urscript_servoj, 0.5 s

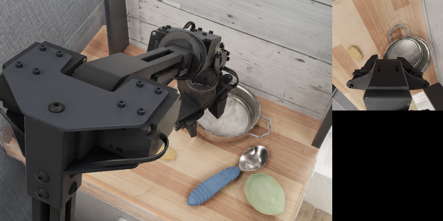R joints 3 21 18 -2 47 -63, 344 10 39, 10 -3 -99, 91 -40 10, 40. Camera -7 -115 606, 50 26 -83, 46 -89 0
servoj([0.0520, 0.3589, 0.3128, -0.0334, 0.8274, -1.1040])
rq_move(71)

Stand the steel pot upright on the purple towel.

servoj([0.0460, 0.3942, 0.3157, -0.0385, 0.8120, -1.1051])
rq_move(75)
